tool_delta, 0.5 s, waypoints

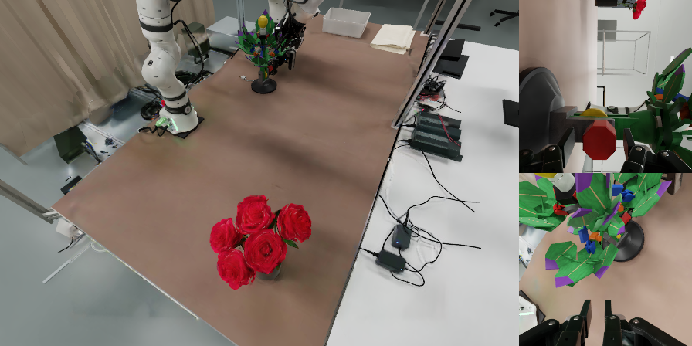R 81 537 1121, -39 86 32, 92 39 5, 19. L 32 773 1357, -51 -1 -86, 3 -100 -1, 56. Camera 866, -2 80 60, 100 3 0

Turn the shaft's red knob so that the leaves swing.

R500500500500500500501 L500501499500500500501
